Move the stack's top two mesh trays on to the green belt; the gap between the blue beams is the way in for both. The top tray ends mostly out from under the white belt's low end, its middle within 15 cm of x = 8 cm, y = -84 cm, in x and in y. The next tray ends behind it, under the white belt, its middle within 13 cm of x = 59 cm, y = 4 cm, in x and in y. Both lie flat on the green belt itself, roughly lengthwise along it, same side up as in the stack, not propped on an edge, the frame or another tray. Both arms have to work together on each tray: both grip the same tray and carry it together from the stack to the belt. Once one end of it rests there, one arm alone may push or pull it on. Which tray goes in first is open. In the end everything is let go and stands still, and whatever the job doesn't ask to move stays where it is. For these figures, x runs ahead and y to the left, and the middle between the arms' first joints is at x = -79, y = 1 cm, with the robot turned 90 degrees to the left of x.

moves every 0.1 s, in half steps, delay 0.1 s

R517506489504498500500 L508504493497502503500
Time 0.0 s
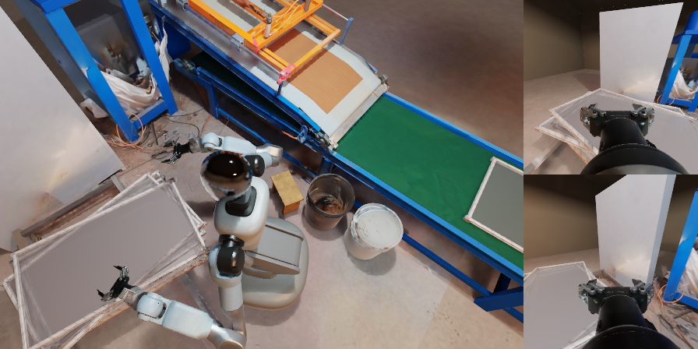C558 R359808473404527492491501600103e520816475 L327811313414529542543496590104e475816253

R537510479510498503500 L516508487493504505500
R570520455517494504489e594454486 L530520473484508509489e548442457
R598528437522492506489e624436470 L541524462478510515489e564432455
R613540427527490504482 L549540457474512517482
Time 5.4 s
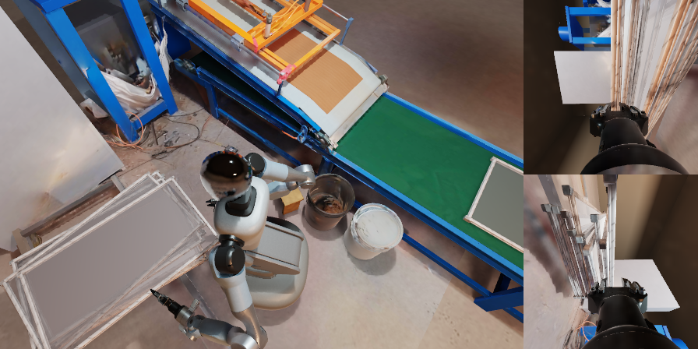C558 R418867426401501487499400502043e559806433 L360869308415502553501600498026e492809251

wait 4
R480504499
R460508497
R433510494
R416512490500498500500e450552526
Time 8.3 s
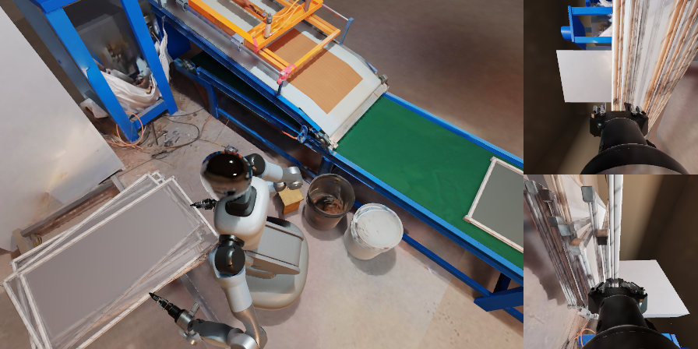C558 R394870423401501486498400502019e545820439 L359869299414500552500600500056e489810251

L410510409497488499500
L394508402496486500500
L394510402496486500500
L395510404497486497500
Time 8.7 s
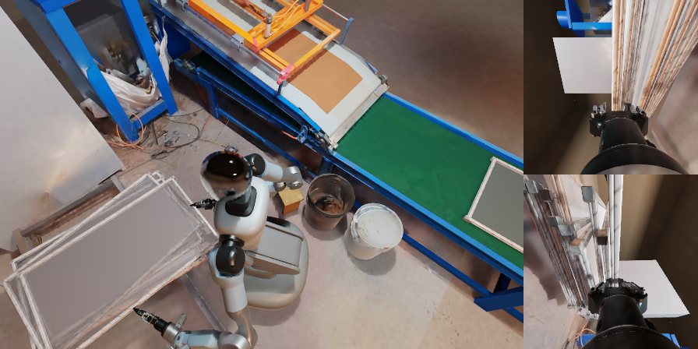C558 R394870423401501486498400502019e545820440 L339869282410499545499600500056e478814252

L395510404497486497500
L396508402497486499500
L396512402497484497500e398508515
L401514415497486497495e397504517
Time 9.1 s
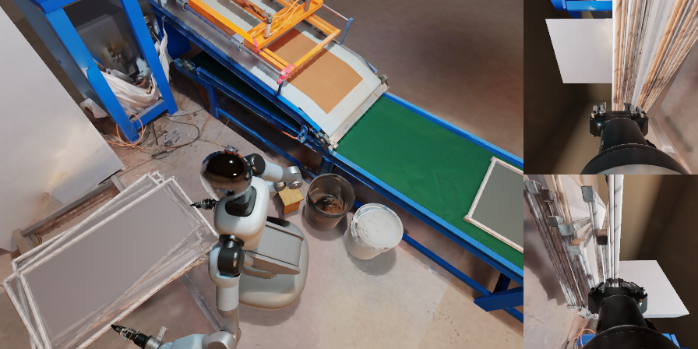C558 R394870423401501486498400502019e545820440 L318869264407499536499600500056e461818256

L405510430497490497495
L416508458497492497494
L428510488499494496500
L449512501
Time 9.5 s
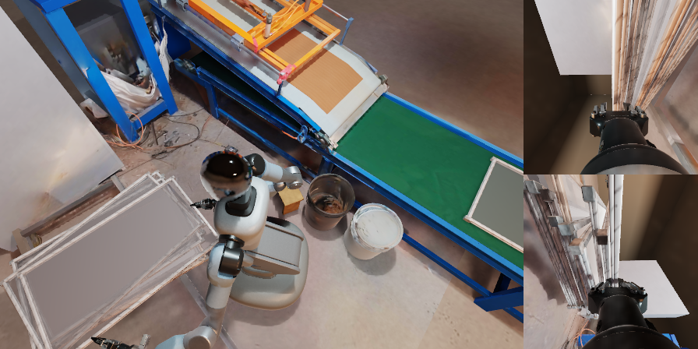C558 R394870423401501486498400502019e545820440 L300869256405500531499600499050e443819260

L464512501
L483512496497500497460
L496512495497500499460
L502510495499498498462
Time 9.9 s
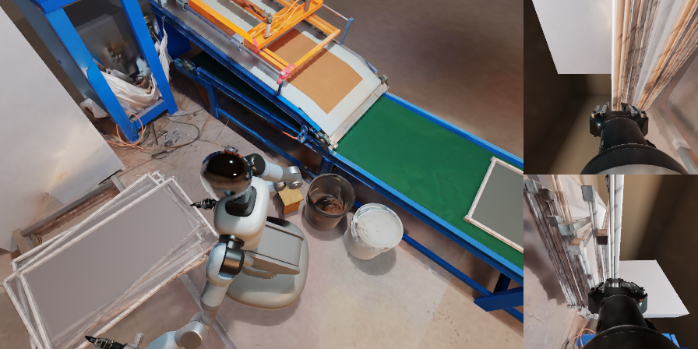C558 R394870423401501486498400502019e545820440 L296870257405500532500600499026e436819264

L500504494499498498474
L500504496499500498474
L500504496499500498474
L500502496
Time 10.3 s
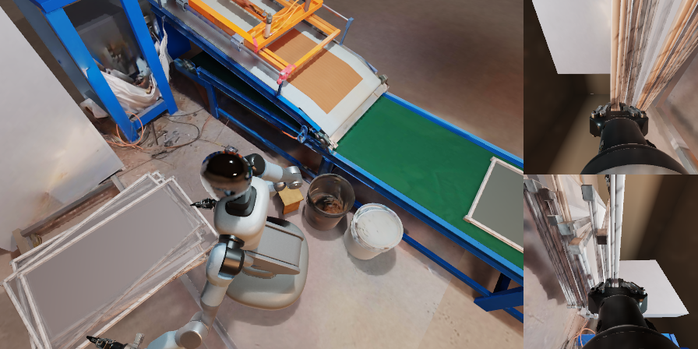C558 R394870423401501486498400502019e545820440 L296870257405500532500600499026e436819264

L500502496
L500504496
L500504496
L500504496
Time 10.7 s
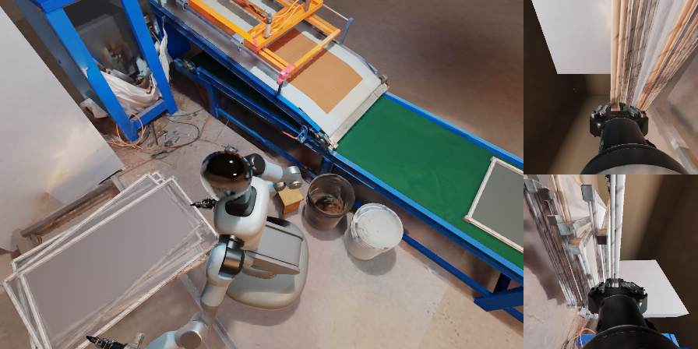C558 R394870423401501486499400502019e545820440 L296870257405501532500600499026e436818264

L500502496
L501502497
L501502497
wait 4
R500488500 L501488497
R500474500501500502490 L501476497
R500448515 L501450513501500504490
R500426532503502503490 L501430530
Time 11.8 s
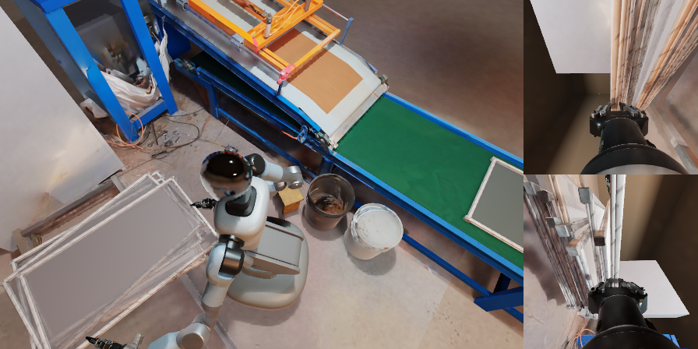C558 R394866423401502485497400502019e547817441 L296867256405503530502600498026e441818261

R506418569504504505490 L503418572504504505490
R509418598503506507490 L502408603503506507490e554486468
R514424621502510506490 L506408627504508509490e544488476
R521432627504512505490e522440556 L511416636503508507490
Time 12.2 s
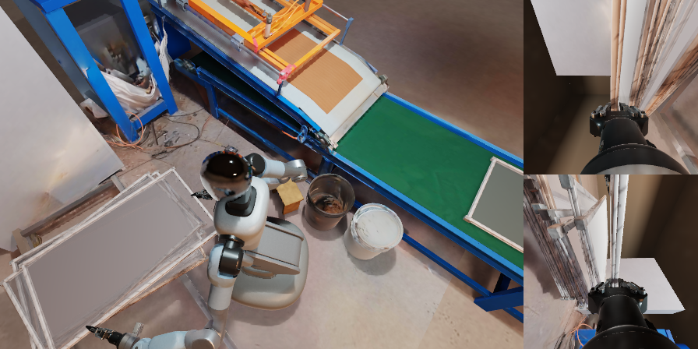C558 R397854439401502489497400502019e552809448 L298856273405503532503600499026e452817256

R532446629504512505490e521438552 L517432640503508507490
R538456627504512505490 L521438640504510509490
R548472625503512503490 L525454643505510507490
R555482627503514503490 L528468646504512505490
